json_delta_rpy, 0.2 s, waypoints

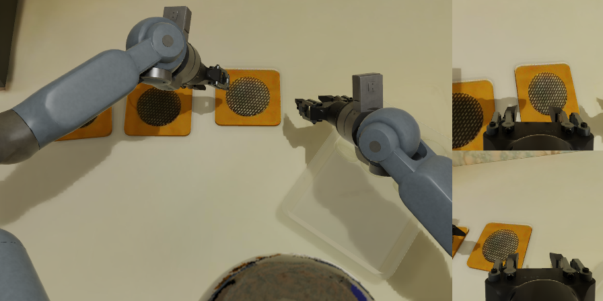R 599 -99 102, 61 34 -72, 30 -93 -19, 51. L 622 95 91, 29 -29 -91, -11 -96 27, 52. Camera 21 34 1128, 40 3 -91, 6 -100 0

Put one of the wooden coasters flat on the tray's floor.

{"right": {"position": {"x": 34.9, "y": 31.6, "z": -2.8}, "rotation": {"roll": -1.3, "pitch": 13.9, "yaw": -4.7}}, "left": {"position": {"x": 18.8, "y": -6.1, "z": -17.6}, "rotation": {"roll": 0.7, "pitch": 0.2, "yaw": 1.0}, "grip": 0.49}}
